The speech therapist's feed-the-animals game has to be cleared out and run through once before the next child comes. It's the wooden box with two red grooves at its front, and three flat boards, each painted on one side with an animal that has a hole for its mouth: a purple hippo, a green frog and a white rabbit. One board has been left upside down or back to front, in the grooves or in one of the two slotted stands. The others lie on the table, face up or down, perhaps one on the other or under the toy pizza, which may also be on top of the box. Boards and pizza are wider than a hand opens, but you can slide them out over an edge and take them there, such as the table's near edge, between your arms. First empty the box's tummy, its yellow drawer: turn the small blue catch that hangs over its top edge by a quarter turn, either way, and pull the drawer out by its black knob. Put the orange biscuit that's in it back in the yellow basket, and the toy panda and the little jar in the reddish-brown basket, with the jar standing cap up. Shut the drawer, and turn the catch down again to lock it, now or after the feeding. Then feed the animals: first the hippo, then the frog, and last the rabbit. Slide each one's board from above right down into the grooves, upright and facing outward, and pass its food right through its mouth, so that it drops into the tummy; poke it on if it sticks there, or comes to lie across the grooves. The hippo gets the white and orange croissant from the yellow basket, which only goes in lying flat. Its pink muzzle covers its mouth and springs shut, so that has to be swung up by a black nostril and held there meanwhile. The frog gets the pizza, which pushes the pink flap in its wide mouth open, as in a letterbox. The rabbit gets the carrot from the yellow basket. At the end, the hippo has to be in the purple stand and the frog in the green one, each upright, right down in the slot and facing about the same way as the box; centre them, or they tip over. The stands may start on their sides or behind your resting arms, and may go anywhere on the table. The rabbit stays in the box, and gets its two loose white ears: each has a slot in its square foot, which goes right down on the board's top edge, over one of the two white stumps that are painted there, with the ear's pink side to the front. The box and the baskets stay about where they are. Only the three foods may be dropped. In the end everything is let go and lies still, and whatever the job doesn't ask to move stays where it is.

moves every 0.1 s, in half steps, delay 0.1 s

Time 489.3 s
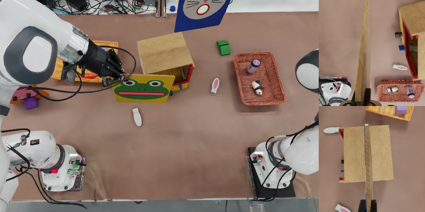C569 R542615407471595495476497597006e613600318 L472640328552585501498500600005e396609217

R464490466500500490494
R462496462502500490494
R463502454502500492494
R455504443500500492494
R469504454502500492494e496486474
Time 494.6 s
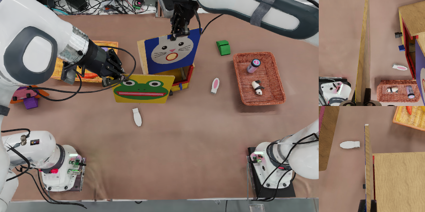C569 R512641370476597494474500596006e617589295 L472640328552585501498500600005e396609217

hold
hold
hold
hold
hold
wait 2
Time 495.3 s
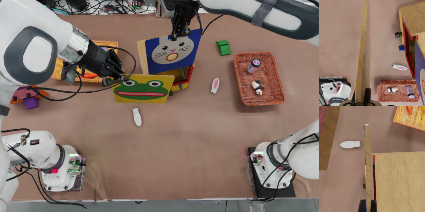C569 R512641370476597494474499596006e617589294 L472640328552585501498500600005e396609217

hold
R496506500
R496510500
R496516500
R496518500
R496520498
R496524498
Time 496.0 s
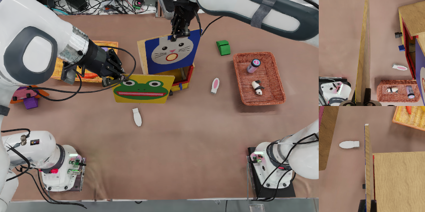C569 R512642370475597494474499597006e617588294 L472640328552585501498500600005e396609217

R496524498
R496524498
R494524500
R494524500
R494524500
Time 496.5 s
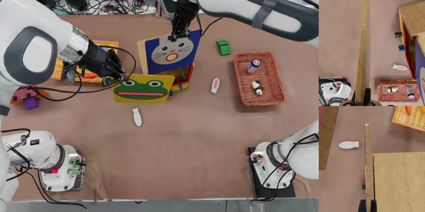C569 R512642370475597495474498597006e618588294 L472640328552585501498500600005e396609217

R494524500
R494524500
R494524500
R494524500
R494524500
R494524500
R494524500
R494524500
R494514500
R494504500
R494496500
R494486500
R496476500
R496466500
R496466500
R496470498
R496478500
R496482500
R496484500
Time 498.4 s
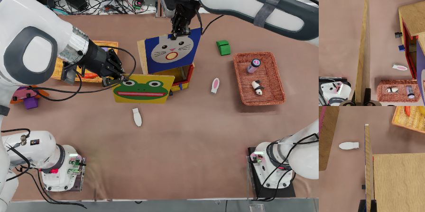C569 R512640370474597495474498596006e618588294 L472640328552585501498500600005e396609217

R496484500
R494484502
R492488506
R490494508
R492500508
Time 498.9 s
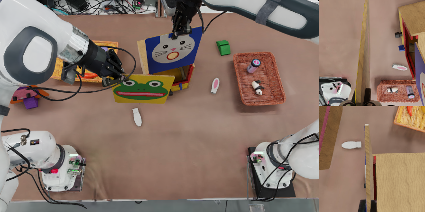C569 R512637369475597494473499596006e617589294 L472640328552585501498500600005e396609217

R494504504
hold
hold
R502496498
R504496496
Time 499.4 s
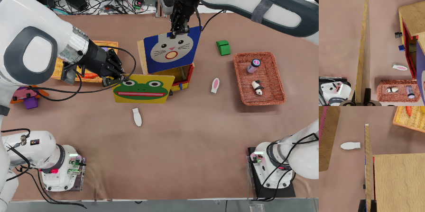C569 R511638370476597494474500596006e616589295 L472640328552585501498500600005e396609217

R504496496
R504498496
R504498496
R504498496
R504498496
R504498496
R504504496
R504510496
R504516496
R504522498
R504520498
R502518498
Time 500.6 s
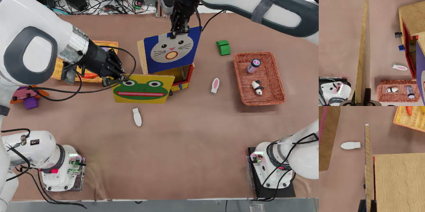C569 R511639370476597493474500596006e616589295 L472640328552585501498500600005e396609217

R502512500
R500510500
R500508500
R500508500
R500508500
R502504498
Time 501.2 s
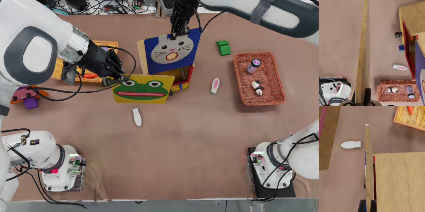C569 R511640370476597493474500597006e616589295 L472640328552585501498500600005e396609217

R502502498
hold
hold
hold
hold
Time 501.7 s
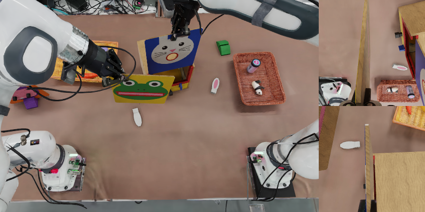C569 R512641370475597494474500597006e617589294 L472640328552585501498500600005e396609217

hold
hold
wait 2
R496506500
R496510500
R498514502
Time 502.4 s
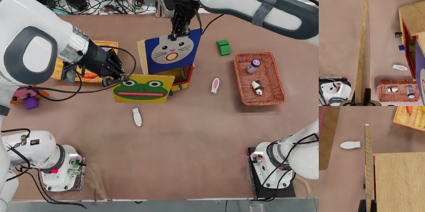C569 R512641370475597494474499597006e617589294 L472640328552585501498500600005e396609217

R498516500
R498516500
R498516500
R498520500498500498494
R498524500
R498524500
R498524500
R498524498
R498524498
R498524498
R498524498
R498524498
R498524498
R498524498
R496524498
R496522496
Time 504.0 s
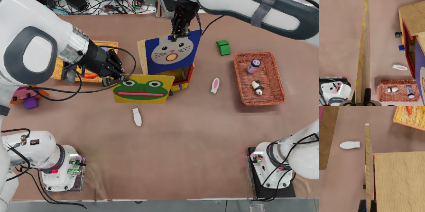C569 R512642370475597494474500597006e617589294 L472640328552585501498500600005e396609217

R496522496
R496522496
R496512496
R496502496
R496492496
R496482498
R498474494
R498464494
R500464494
R500468496
R502476498
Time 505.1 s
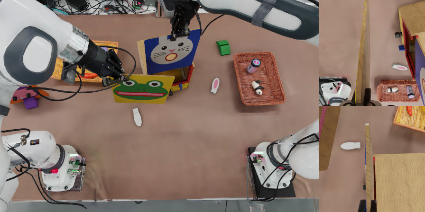C569 R512641370475597494474499596006e617589294 L472640328552585501498500600005e396609217

R502480498
R502482498
R502482498
R500484500
R498490502
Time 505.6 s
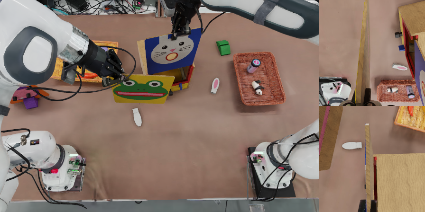C569 R512638369475597493473500596006e617589294 L472640328552585501498500600005e396609217

R496498506
R496506506
R496508506
R498508506
R498504504
